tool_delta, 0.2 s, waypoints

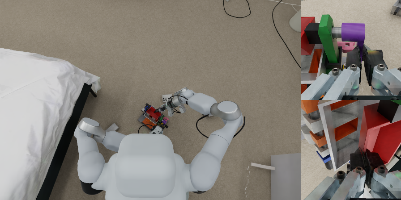R 34 1310 380, -72 68 -16, -48 -65 -59, 3. L 103 1314 284, 58 47 67, 76 0 -65, 8. Camera 1495, 0 94 34, 100 0 0

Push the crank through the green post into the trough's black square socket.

R500500499501501500497 L500498500501496500492
